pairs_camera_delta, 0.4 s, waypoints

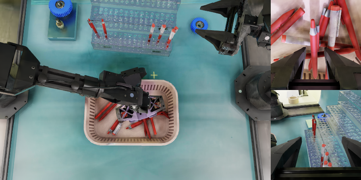R 178 -186 581, -96 -24 15, 27 -94 20, 63. L 27 86 761, 13 31 94, 96 -28 -5, 26. Camera 793, 2 -21 -98

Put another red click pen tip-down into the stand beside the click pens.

R: position x=+0 y=+0 z=+0 rotation rx=+0.0 ry=+0.1 rz=+0.0 grip=+1 | L: position x=+0 y=-1 z=-1 rotation rx=+0.0 ry=+0.1 rz=-0.1 grip=-4
